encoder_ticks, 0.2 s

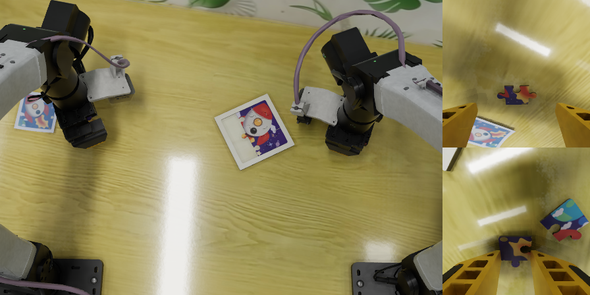R joints 22 98 56 -49 1 -48, 258 -207 17, -1 -1 -100, 94 -35 0, 29. L joints -11 100 62 -53 1 55, 288 255 34, -1 0 -100, -91 -41 1, 84. Camera -6 -9 857, 27 2 -96, 1 -100 -2
2299,3165,2690,1489,2056,1507,29,1926,3182,2758,1440,2055,2677,84

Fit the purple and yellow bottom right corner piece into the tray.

2377,3154,2757,1451,2091,1502,22,1926,3182,2758,1440,2055,2677,84
